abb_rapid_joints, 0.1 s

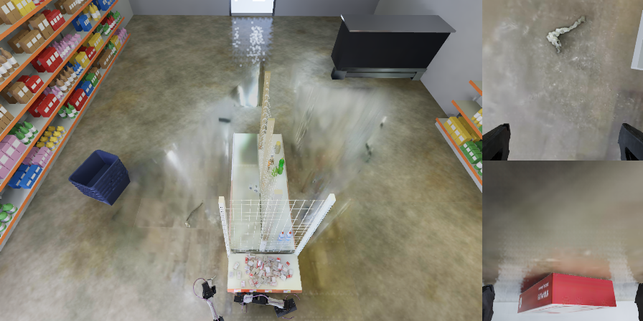R joints 63 146 82 -21 36 -98, 277 22 11, 55 -20 -81, 34 94 0, 89. L joints 8 92 76 -53 7 17, 367 340 291, 37 -7 -93, -18 -98 0, 68. Camera -90 180 2831, 57 -20 -79, -33 -94 0
T_ROB_R: MoveAbsJ [63.4,145.6,82.3,-21.4,35.6,-98.4], vmax, fine, tool0;
T_ROB_R: g_MoveTo 89.2;
T_ROB_L: MoveAbsJ [7.8,92.0,75.7,-52.6,6.9,16.9], vmax, fine, tool0;
T_ROB_L: g_MoveTo 68.2;

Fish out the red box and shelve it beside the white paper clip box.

T_ROB_R: MoveAbsJ [62.9,146.7,82.4,-21.7,34.7,-98.6], vmax, fine, tool0;
T_ROB_R: g_MoveTo 89.6;
T_ROB_L: MoveAbsJ [8.0,90.2,75.6,-52.4,7.4,16.9], vmax, fine, tool0;
T_ROB_L: g_MoveTo 69.6;
